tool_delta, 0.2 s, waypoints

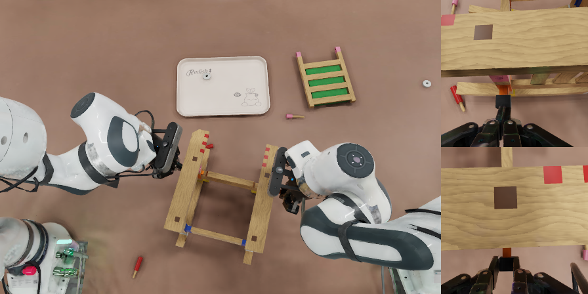R 158 940 215, -20 98 6, 25 -1 97, 19. L -140 941 289, 46 88 -13, -27 0 -96, 0. Camera 1034, -2 94 35, 100 2 0

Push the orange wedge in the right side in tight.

R506500500501501501481 L502499501500500500500
